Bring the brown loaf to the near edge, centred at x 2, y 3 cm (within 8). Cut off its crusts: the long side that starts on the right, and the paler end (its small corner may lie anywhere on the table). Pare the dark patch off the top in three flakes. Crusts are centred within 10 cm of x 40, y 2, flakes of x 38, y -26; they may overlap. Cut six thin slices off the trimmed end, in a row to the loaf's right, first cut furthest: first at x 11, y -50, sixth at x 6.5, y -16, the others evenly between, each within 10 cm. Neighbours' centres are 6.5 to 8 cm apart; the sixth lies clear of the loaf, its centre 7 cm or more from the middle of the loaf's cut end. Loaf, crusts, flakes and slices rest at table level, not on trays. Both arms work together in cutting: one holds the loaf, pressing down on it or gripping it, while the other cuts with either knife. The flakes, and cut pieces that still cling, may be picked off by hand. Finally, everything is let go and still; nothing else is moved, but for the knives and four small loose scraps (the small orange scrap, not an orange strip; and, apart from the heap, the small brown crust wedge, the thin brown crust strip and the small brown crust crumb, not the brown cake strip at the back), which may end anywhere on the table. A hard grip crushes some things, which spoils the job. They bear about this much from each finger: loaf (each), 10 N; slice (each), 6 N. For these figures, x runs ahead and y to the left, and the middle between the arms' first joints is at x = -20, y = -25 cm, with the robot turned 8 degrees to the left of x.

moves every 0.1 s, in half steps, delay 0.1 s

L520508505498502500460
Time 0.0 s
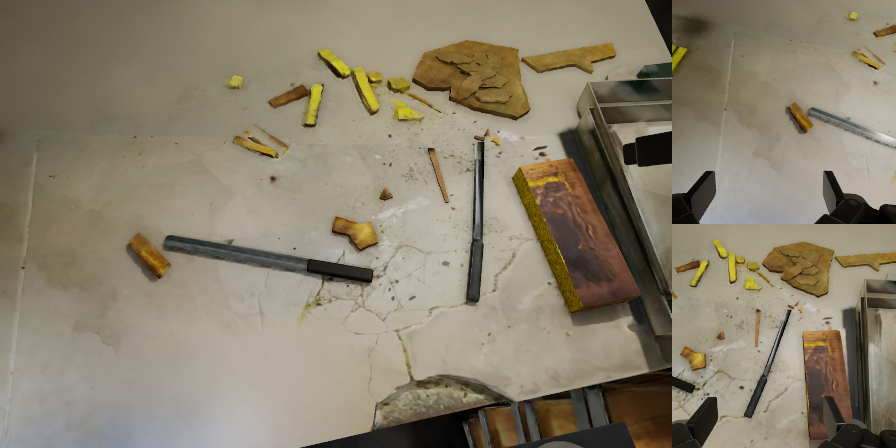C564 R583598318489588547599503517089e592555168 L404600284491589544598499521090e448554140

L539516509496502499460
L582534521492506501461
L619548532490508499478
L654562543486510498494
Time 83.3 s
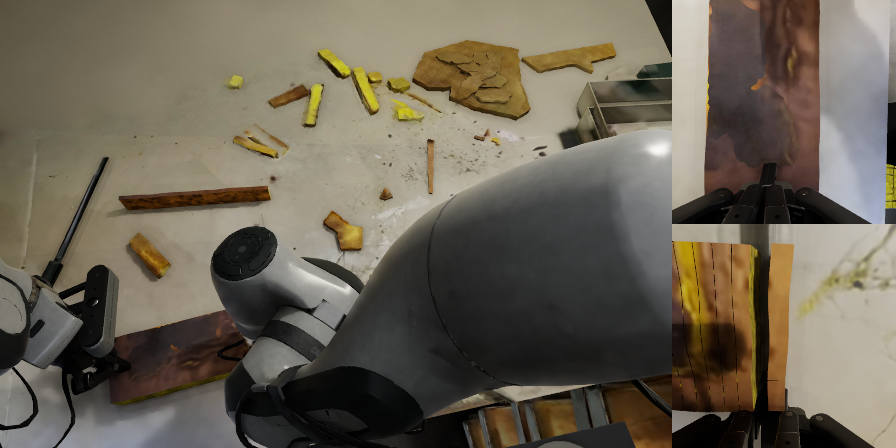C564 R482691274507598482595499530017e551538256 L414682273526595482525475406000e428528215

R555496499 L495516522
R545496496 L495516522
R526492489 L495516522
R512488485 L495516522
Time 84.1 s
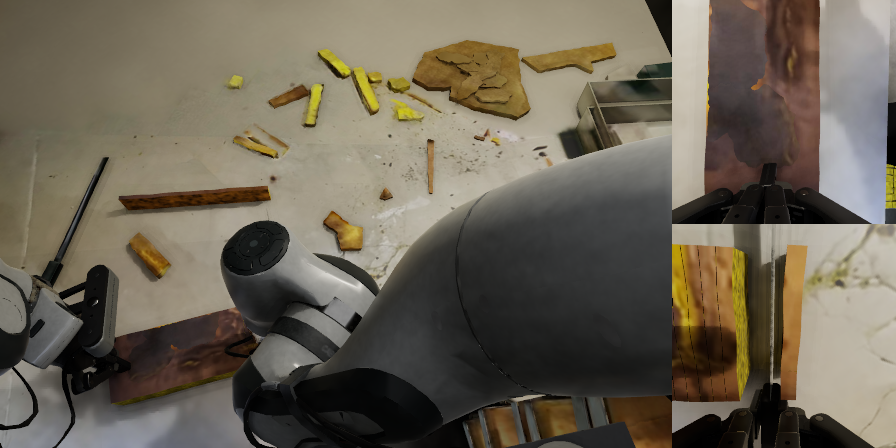C564 R484687275506598482595499530017e555536253 L414682273526595482525475406000e428528215

R561412496 L495516522
R594432505 L495516520
R653462519494502501490 L495516520
R700486529494504501490 L495516522
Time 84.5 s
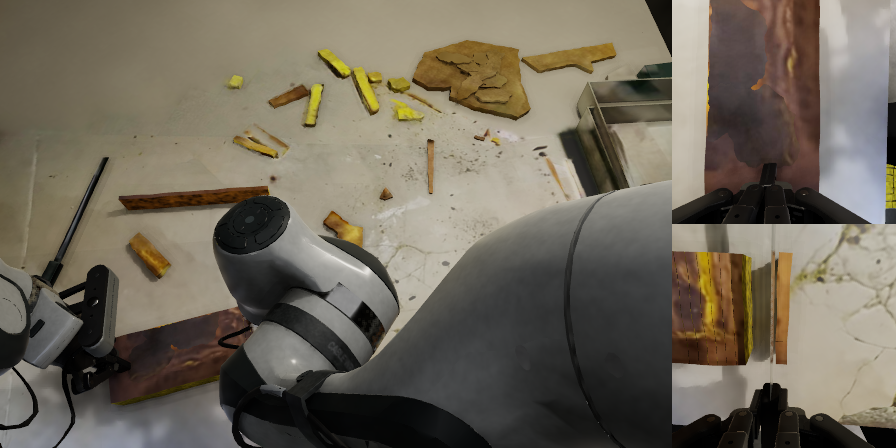C564 R487674275506598482595499530017e563531245 L414682273526595482525475406000e428528215

R729496535496506501490 L495516522
R740496533496508501490 L495516520
R738494528497508504490 L495496520
R733492524497506504490 L495476520
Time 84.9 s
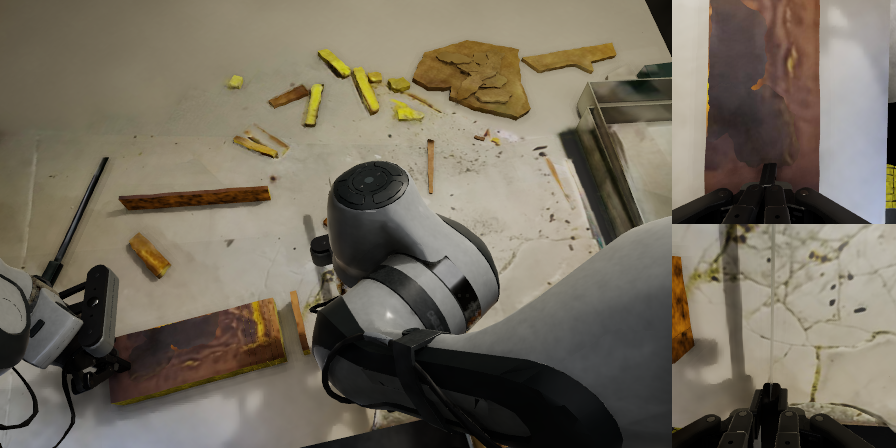C564 R517674284508598481596498528017e574527236 L414682273526595482525475406000e428528215

R727492521497506504490 L499452524
R725492523 L502432527
R707494518 L524428550499488504500
R690496514499502504490 L543434568499476508500
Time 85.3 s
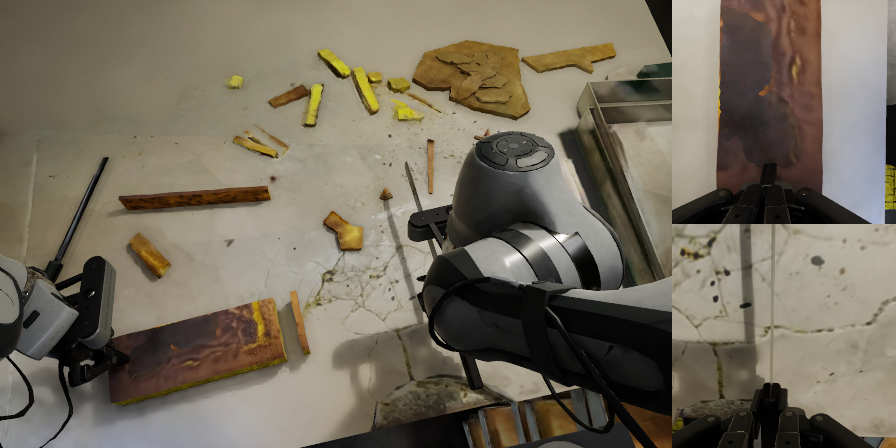C564 R553673293506598480597499524017e584526227 L415677277527595483526475407000e429527213

R657498505 L573450605498462512500
R632498498 L597464630496452514500
R596500491 L615474633496446512500
R571500485 L620486627496442512500
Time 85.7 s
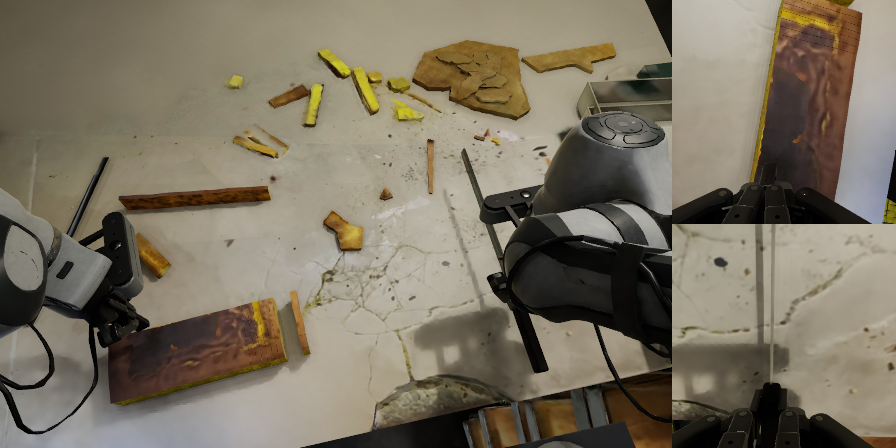C564 R573673298505598480597499522017e587526225 L428669293523596488546478414000e432527212

R541500479 L612500598496438512532
R526500475 L603506571494434511532
R516500474 L601506542494426513531
R514500474 L604504522496420514518
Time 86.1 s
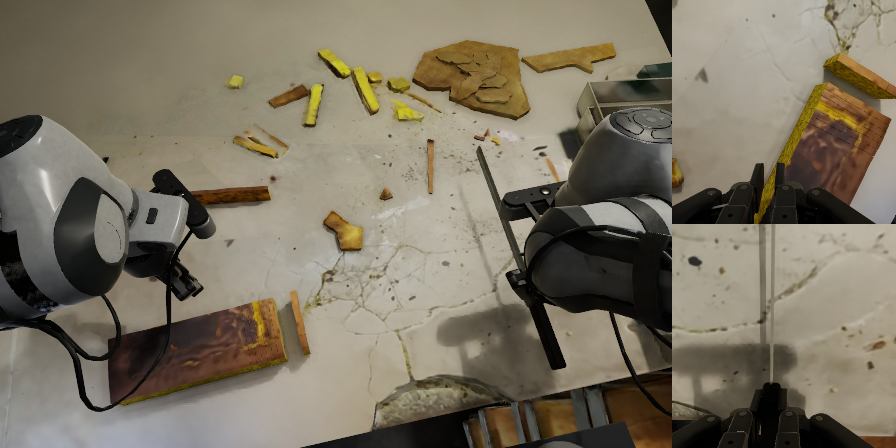C564 R577673298505598480597499522017e587526224 L444668303520598493569481430021e435528216

R514500474 L609500501498416516505
R514500474 L610502479498414518500
R513500478 L609500458497414520500
R510498483 L604494450497414522500
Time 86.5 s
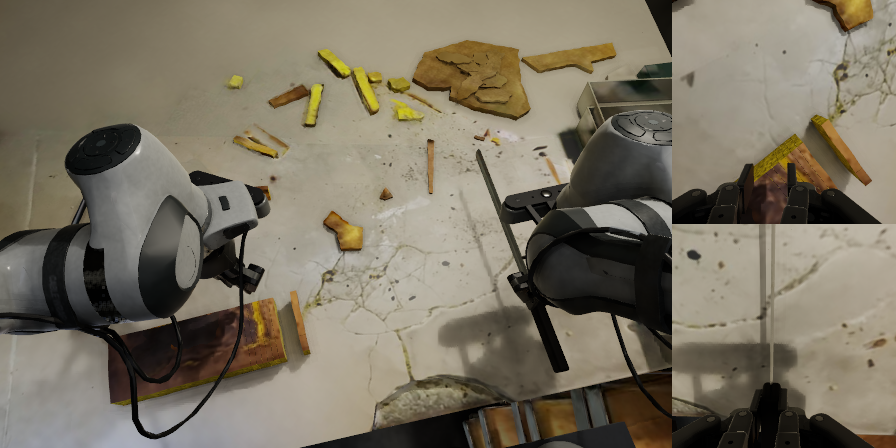C564 R578673296505598479597500524017e587526223 L465670302514599497595486473032e440528215

R505498491 L602490445499416524500
R503498496 L600488447501416524500
L572504461502434518500
L546520474502452514500
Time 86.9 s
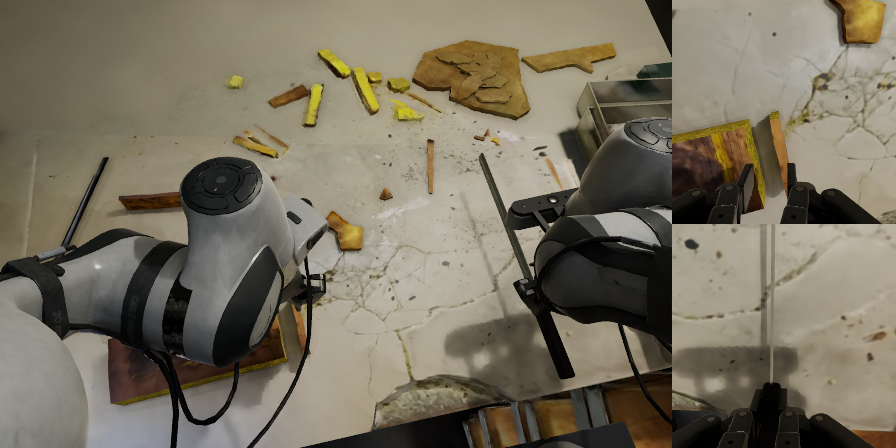C564 R579672295504598480597501524017e588527221 L481670295505600498599495510032e443527213

L515530490503472510500
L498538502503486506500
L495532507501492504500
L495524509
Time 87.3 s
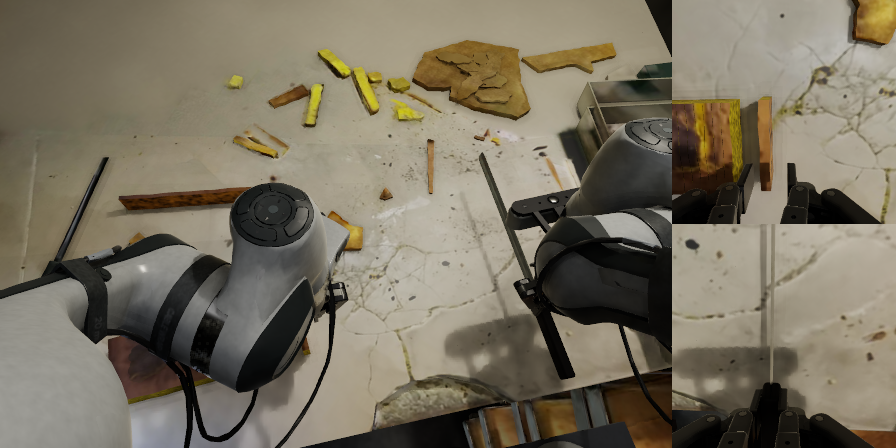C564 R579672295504598480597501524017e588527220 L485673291501600499597499524032e445528213

L496514512
L496506514
L494502515
L494502515
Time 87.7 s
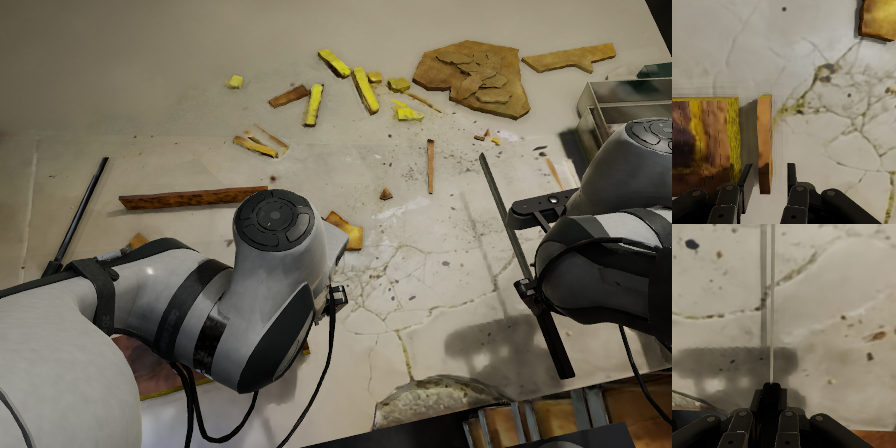C564 R579672295504598480597501524017e588527220 L485675291501600499597500525032e445528216

L496502514
L498502512
L499502510
L501502506
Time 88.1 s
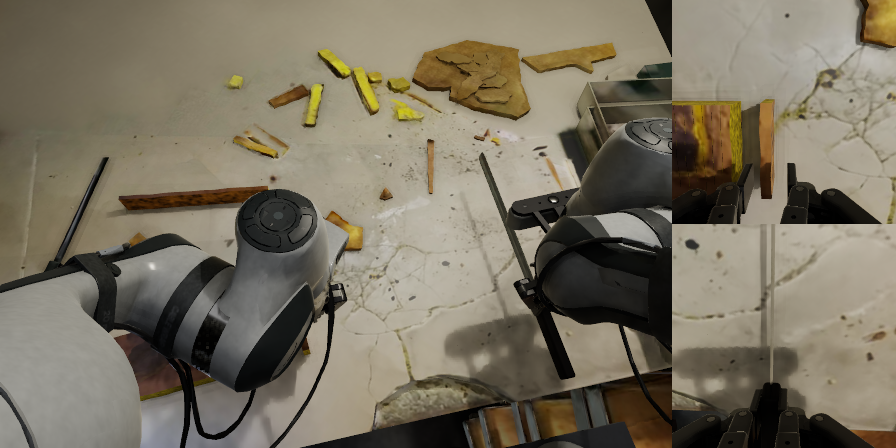C564 R579672295504598480597501524017e588527220 L485675292500600500597500526032e445528216

hold
hold
hold
hold
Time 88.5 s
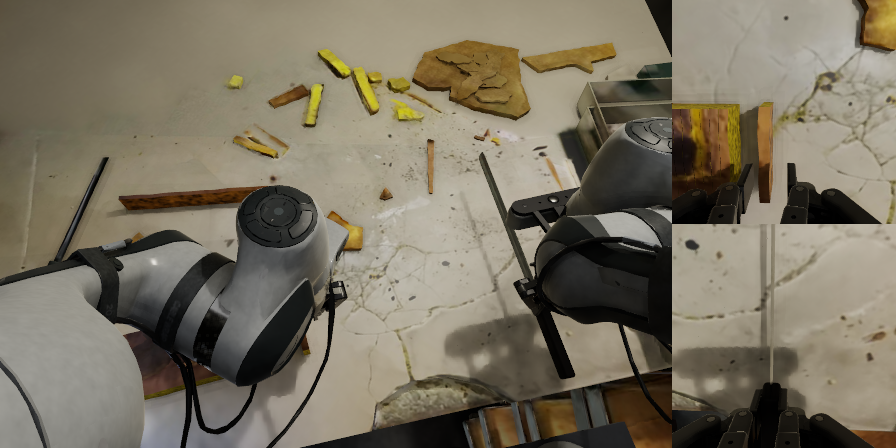C564 R579672295504598480597501524017e588527221 L485676292500600500597500526032e445528217

hold
hold
hold
hold
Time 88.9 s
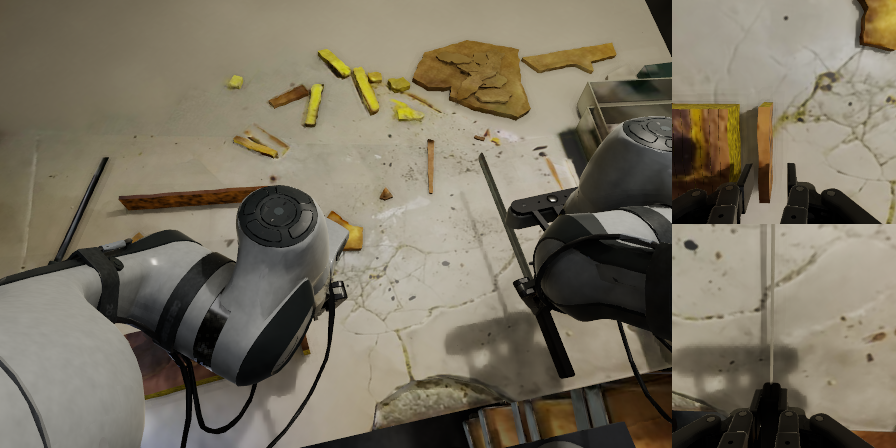C564 R579673295504598479597501524017e588527221 L485676292500600500597500526032e445529217

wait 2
L490510501
L480520501
L480536501
L484550500
L490558497
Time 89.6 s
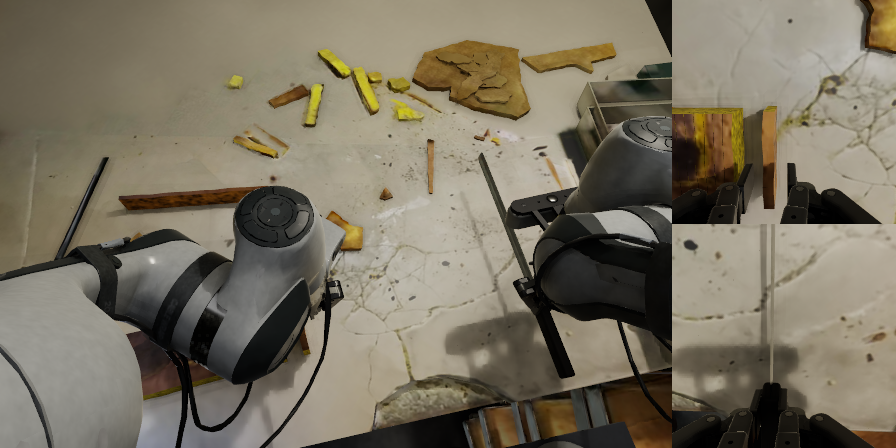C564 R579673295504598479597501524017e588527222 L483677293499600500597501526032e445529219

L497558495
L499552496
L499546496
L498530498
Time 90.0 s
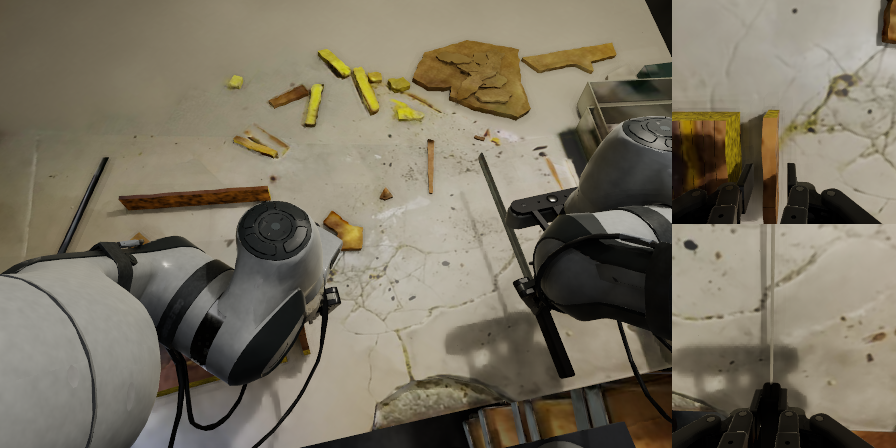C564 R579673295504598479597501524017e588527222 L482686293499600500597501526032e445531226

L500518498
L500508500500498498477
L500502502502498498477
L500500502502500498477
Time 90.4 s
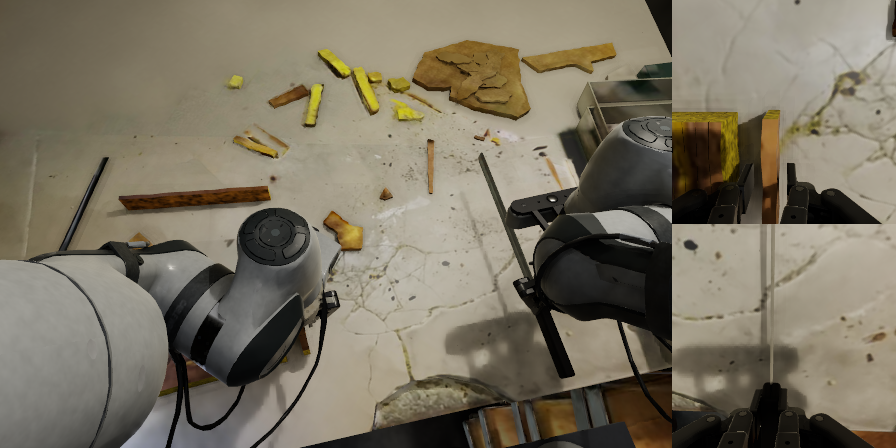C564 R579673295504598479597501524017e588527222 L482688292500600499597501526024e445532229

L500500500500500498493
hold
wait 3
L501480496
L501460496
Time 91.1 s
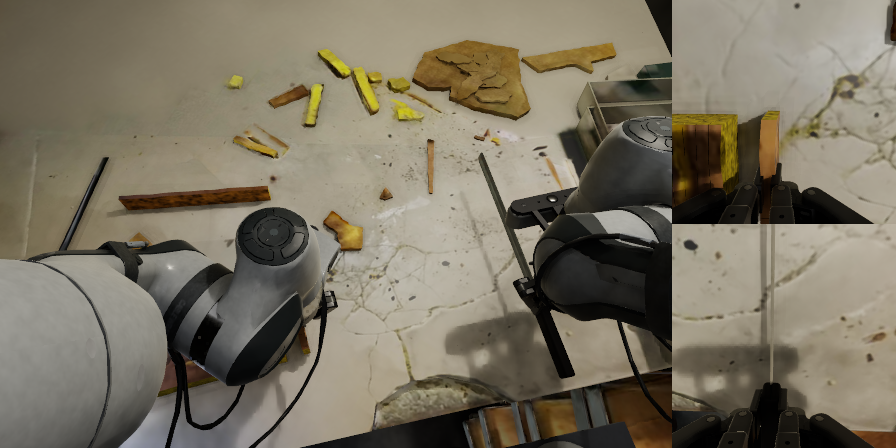C564 R579673295504598479597501524017e588527222 L482687293500600500596500526009e445532229

L500438498
L499416496
L496412499502514502500
L496416501502526502500
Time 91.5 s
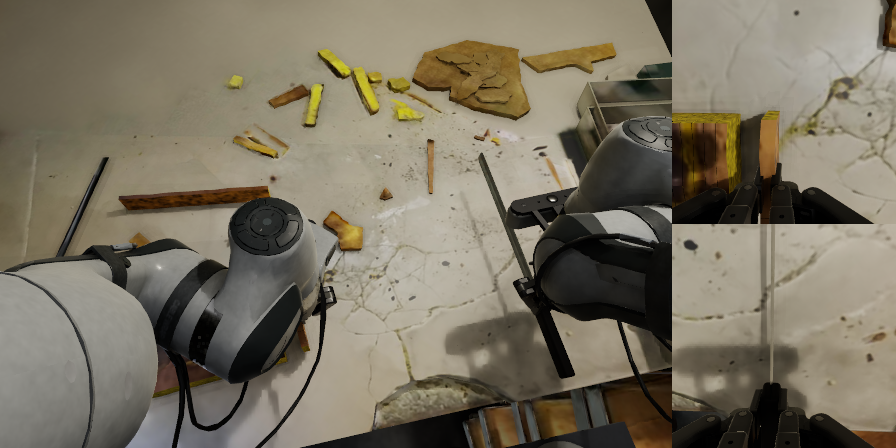C564 R579673295504598479597501524017e588527222 L482683294501600499597499526009e445530225

L491430509502550502500
L488442515500566500500
L482458526498578500500
L475468535496582499500
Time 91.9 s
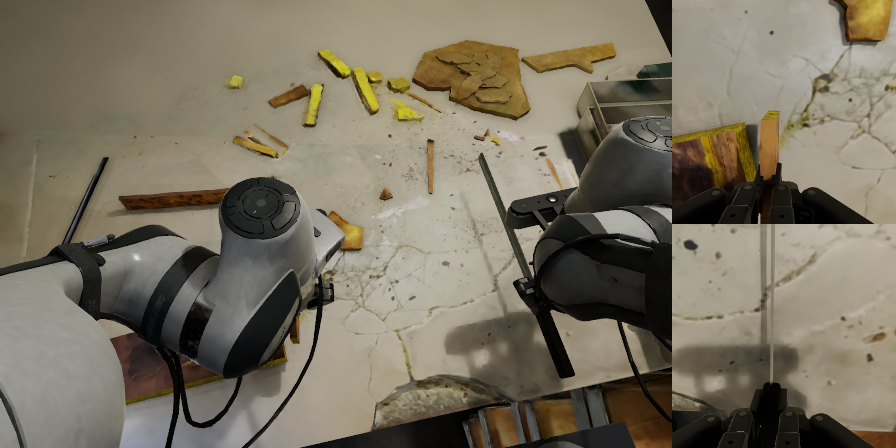C564 R579673295504598479597501524017e588527222 L480674296500600501600500495009e444528217

L473478539496584499500
L475484539496586501500
L476490543498586502500
L475494547496588501500
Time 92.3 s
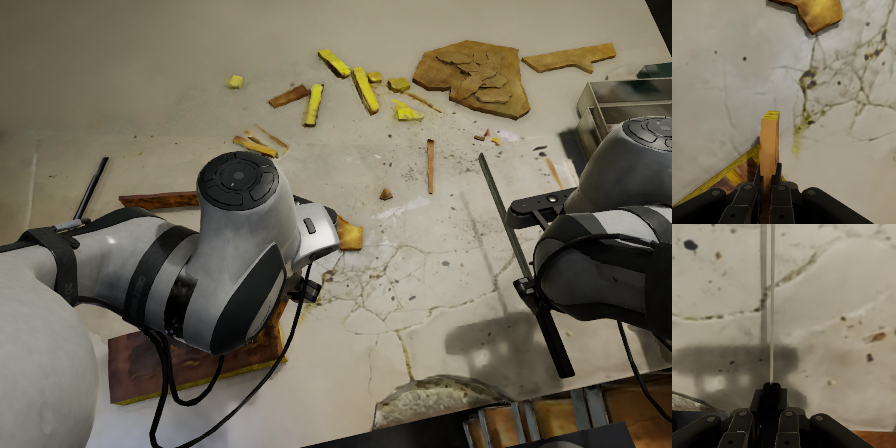C564 R579673295504598479597501524017e588527222 L476671301501600501590500457009e443528217

L470498554496588501500
L465500562495588503500
L460502569497588504500
L457502575497588504500
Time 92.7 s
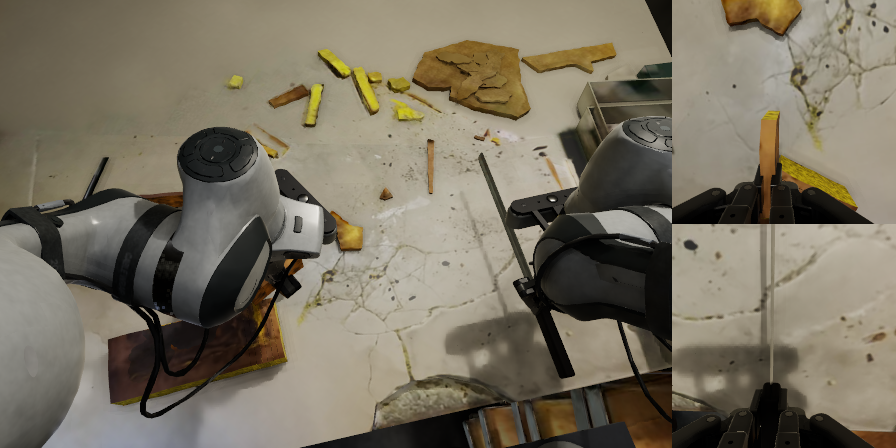C564 R579673295504598479597501524017e588527222 L472671308502600501562500422009e442529221

L452502586497566504500
L445502595495546505500
L437502608495532505500
L433502618495528503500
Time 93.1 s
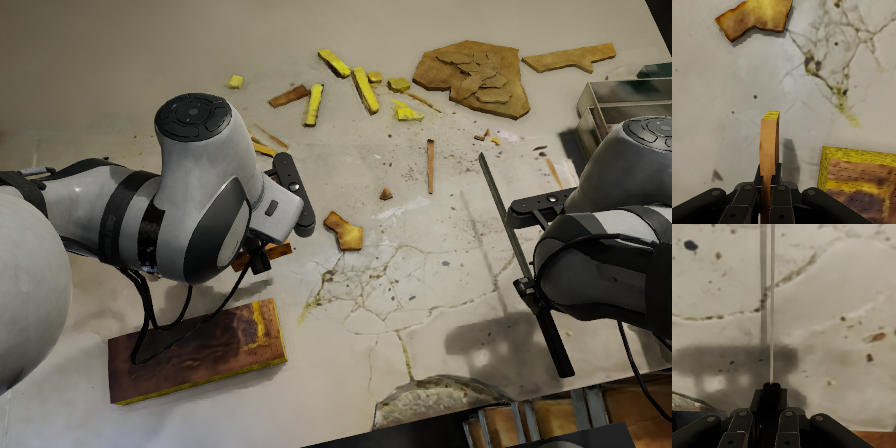C564 R579673295504598480597501524017e588527222 L465671319501600501534501406009e440531228

L426504631495524503500
L418506640495524503500
L415506648495524503500
L415506652495524503500
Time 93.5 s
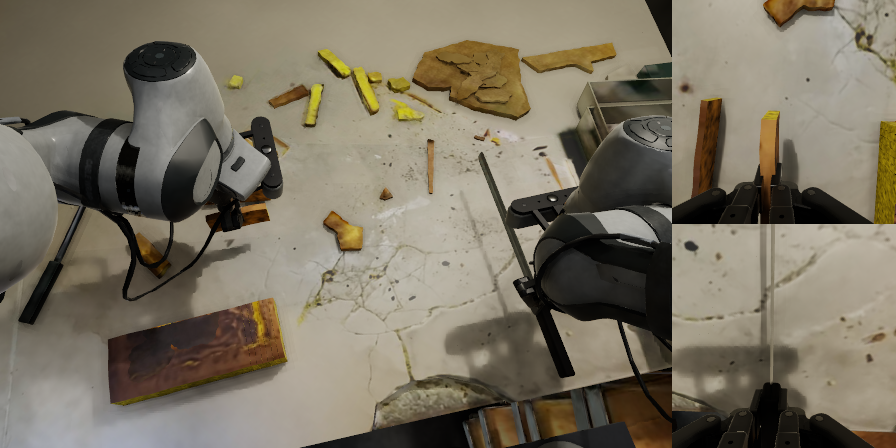C564 R579672295504598480597501524017e588527221 L452670340501600501522501402009e437537241

L419510648495522503500
L422512643495520503500
L442526613495516503500
L458540585498514502500
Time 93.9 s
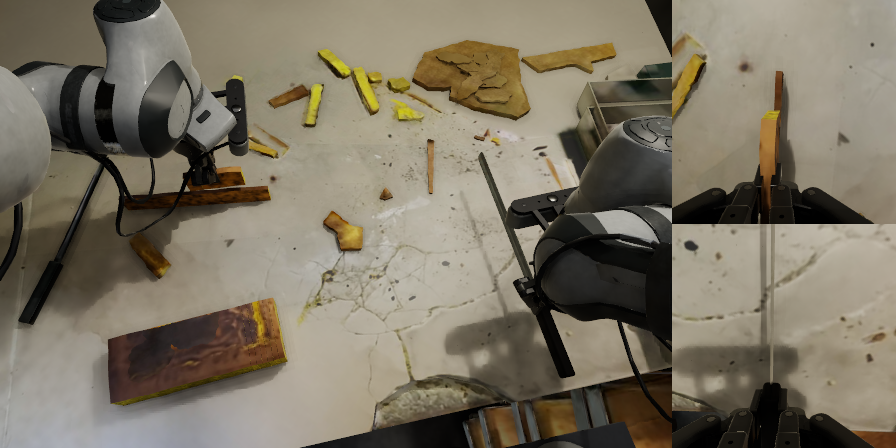C564 R579673295504598480597501524017e588527221 L441671357501600501514501401009e433545252

L479556552498510502500
L490566529496508501500
L495558520497506504500
L496548516
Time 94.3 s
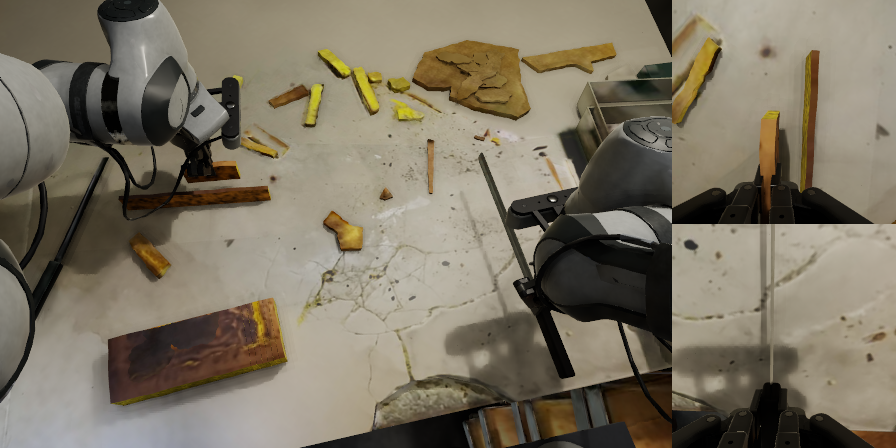C564 R579673295504598480597501524017e588527221 L437680364501600500511500401009e431553260

L496536516
L496528516
L496514514
L496504514e493510509
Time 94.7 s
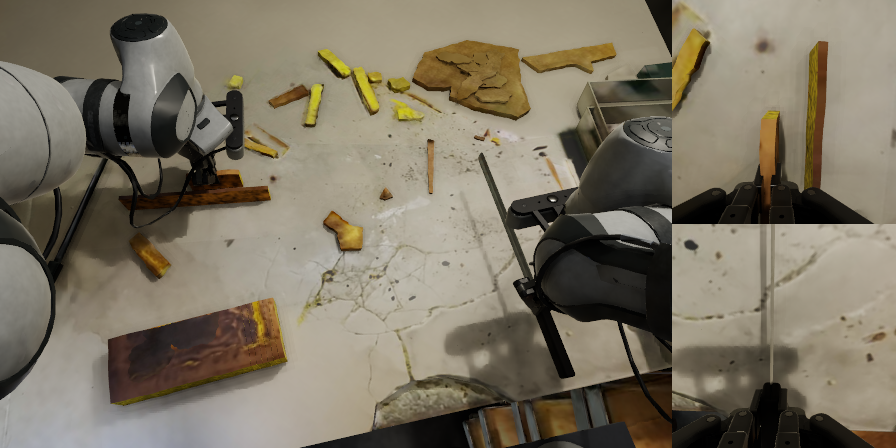C564 R579673295504598480597501524017e588527221 L437687364501600499510499401009e431556263

L496498514e493508505
L498496514
L500496512
L500496512
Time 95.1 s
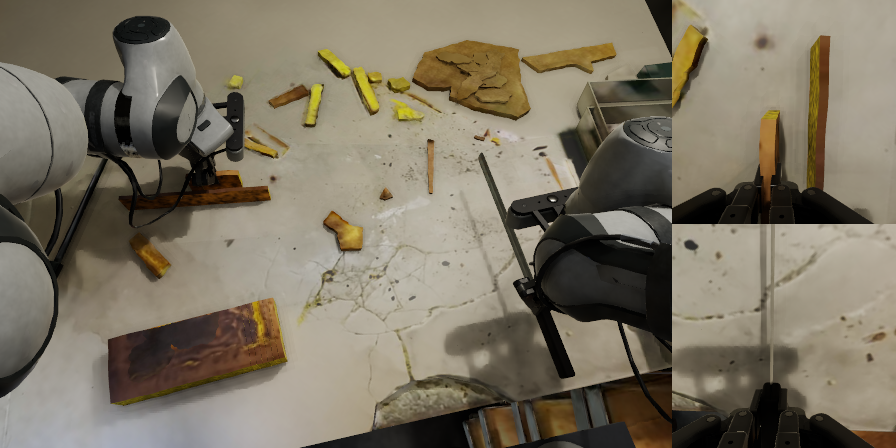C564 R579673295504598480597501524017e588527221 L437688364500600500508500400009e431557264

L501498508
L499500504
hold
hold
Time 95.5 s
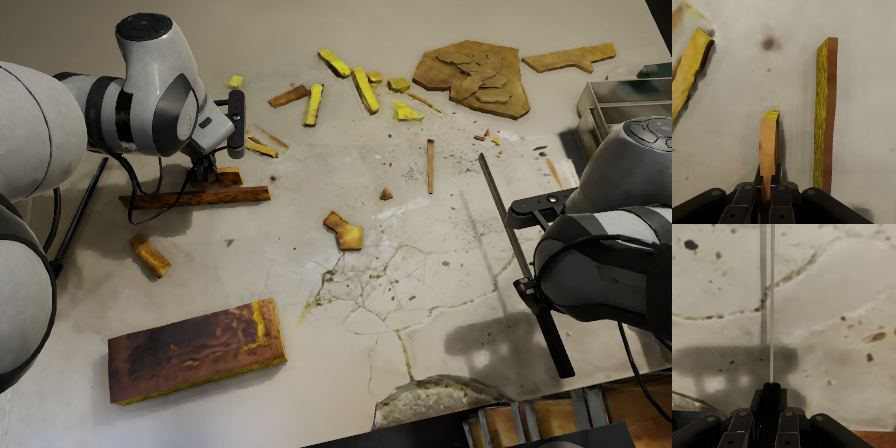C564 R579673295504598480597501524017e588527221 L437687366500600500508500400009e430557264

hold
hold
hold
hold
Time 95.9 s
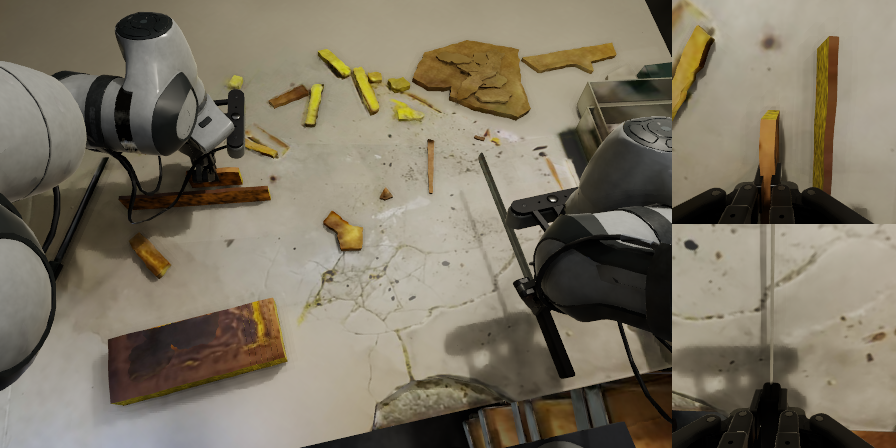C564 R579673295504598480597501524017e588527221 L437687366500600499509500400009e430558265

L500500500500500500524
L500500500500500500524
L500500500500500500523
L500500500500500500510
